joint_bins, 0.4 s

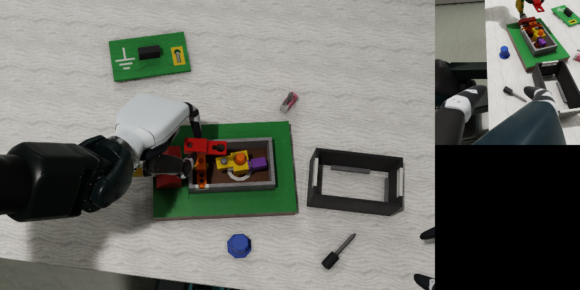R joints -119 -95 133 -28 51 3 3, 352 -258 225, 8 79 -61, 99 -11 -1, 48, tips -5 58 202, 1 119 199, -12 80 139, -35 88 135, -57 99 133. L joints -117 38 -135 -15 -62 10 30, 483 71 164, -11 -53 -84, 99 -8 -9, 22, tips -15 86 185, -7 162 173, 5 111 123, 28 117 119, 51 127 115. Camera 196 -3 1006, 33 5 -94, 14 -99 0

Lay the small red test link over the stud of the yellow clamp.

128 128 128 128 128 128 128 135 128 127 128 128 128 128 128 128 128 128 128 128 128 128 128 135 121 128 133 131 129 127 0 128 128 128 128 128 128 128 128 128 128 128 128 128 128 128
